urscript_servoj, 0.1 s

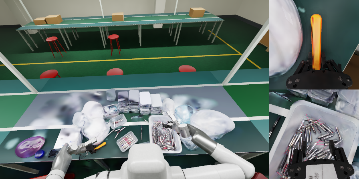R joints 112 85 -117 -130 112 38 -32, 420 -233 190, 62 23 -75, 35 -94 0, 50. L joints -93 104 121 -99 -36 5 -53, 279 424 29, 29 -46 -84, -84 -54 1, 19. Camera -68 36 1161, 69 1 -72, -2 -100 -3
servoj([1.9582, 1.4749, -2.0385, -2.2678, 1.9575, 0.6712, -0.5617]) # right
rq_move(72) # right
servoj([-1.6244, 1.8174, 2.1175, -1.7210, -0.6212, 0.0873, -0.9313]) # left
rq_move(187) # left

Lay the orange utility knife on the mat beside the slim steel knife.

rq_move(74) # right
servoj([-1.6549, 1.8899, 1.9943, -1.7885, -0.5943, 0.1773, -1.0488]) # left
rq_move(255) # left
